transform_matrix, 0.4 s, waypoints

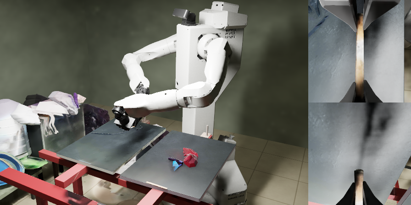R 488 116 104, 28 6 -96, -70 69 -16, 8. L 548 180 116, -31 -50 -81, -71 69 -15, 9. Camera 949 1773 875, -31 -89 -34, -94 33 0
right matrix: -0.655 -0.703 0.275 0.488 -0.719 0.693 0.058 0.116 -0.232 -0.160 -0.960 0.104; gripper: 0.008
left matrix: -0.633 -0.710 -0.308 0.548 -0.529 0.687 -0.498 0.180 0.566 -0.152 -0.811 0.116; gripper: 0.009

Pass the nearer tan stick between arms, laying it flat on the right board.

right matrix: -0.657 -0.703 0.272 0.488 -0.717 0.694 0.063 0.116 -0.233 -0.154 -0.960 0.104; gripper: 0.025
left matrix: -0.630 -0.710 -0.313 0.547 -0.529 0.688 -0.496 0.181 0.568 -0.147 -0.810 0.116; gripper: 0.004
